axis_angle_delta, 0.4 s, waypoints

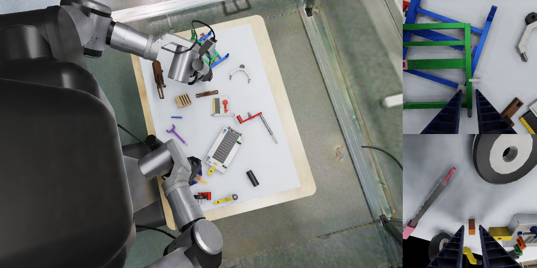R 197 -52 16, 23 -24 -94, 72 69 0, 27. L 315 352 28, 30 24 -92, 66 -75 2, 24. Camera 211 -50 995, 4 16 -99, 97 -24 0

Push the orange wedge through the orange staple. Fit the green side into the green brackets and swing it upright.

right position: -0.1 0.2 0.0; rotation: 0.36 0.13 0.92 0.1; gripper: 2.5
left position: 0.0 0.0 0.0; rotation: 0.08 -0.57 -0.82 0.1; gripper: 2.5
